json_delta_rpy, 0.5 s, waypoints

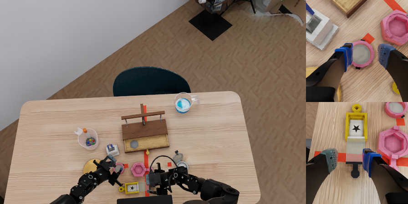R 166 -6 71, -4 72 -70, 100 5 -1, 37. L 258 134 63, 49 -49 -72, -68 -74 4, 37. Camera -29 -26 1299, 44 -2 -90, -6 -100 -1

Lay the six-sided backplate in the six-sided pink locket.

{"right": {"position": {"x": -3.1, "y": -37.1, "z": 1.6}, "rotation": {"roll": -0.9, "pitch": 0.2, "yaw": -0.5}, "grip": 0.38}, "left": {"position": {"x": 40.2, "y": -32.4, "z": -4.4}, "rotation": {"roll": 2.7, "pitch": 4.3, "yaw": 16.4}, "grip": 0.45}}
